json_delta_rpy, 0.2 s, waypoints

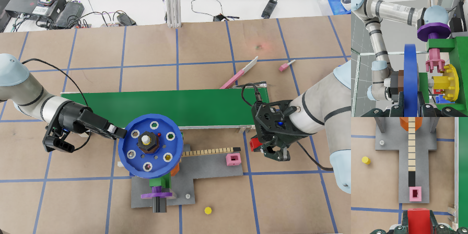R 352 -217 222, -2 26 -97, 100 6 0, 27. L 364 124 299, -40 -91 10, 1 -11 -99, 19. Camera 179 -22 807, 41 3 -91, -2 -100 -5

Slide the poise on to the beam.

{"right": {"position": {"x": -8.9, "y": 23.6, "z": -3.2}, "rotation": {"roll": 0.4, "pitch": -0.1, "yaw": -1.6}, "grip": 0.01}, "left": {"position": {"x": -0.1, "y": 0.1, "z": 0.1}, "grip": 0.00}}
